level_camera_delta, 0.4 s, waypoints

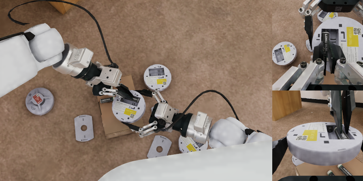R -27 981 260, -92 19 35, 36 0 93, 97. L -17 963 284, 67 70 -24, -35 2 -94, 8. Camera 1192, 0 95 30, 100 0 0

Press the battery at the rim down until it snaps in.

R498495502501500501459 L474472518499492505523
